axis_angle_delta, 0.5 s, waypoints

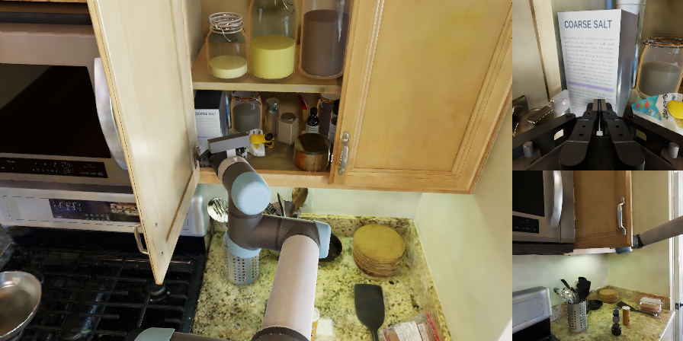R 756 171 576, 89 41 -21, 42 -91 1, 1. Camera -117 -5 1166, 80 7 -60, 8 -100 0

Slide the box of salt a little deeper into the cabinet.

position: 3.1 -2.0 0.1; rotation: 0.90 -0.36 0.26 0.1; gripper: 0.0
